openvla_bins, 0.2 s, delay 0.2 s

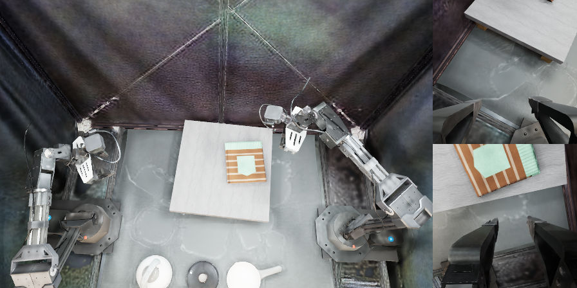R 219 -8 1059, -27 36 89, 29 -85 44, 33. L -358 64 1058, 53 15 84, 40 83 -40, 60. Camera 1234, 0 -42 -91

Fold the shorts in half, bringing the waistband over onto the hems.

128 128 128 128 128 128 142 128 128 128 128 128 128 255
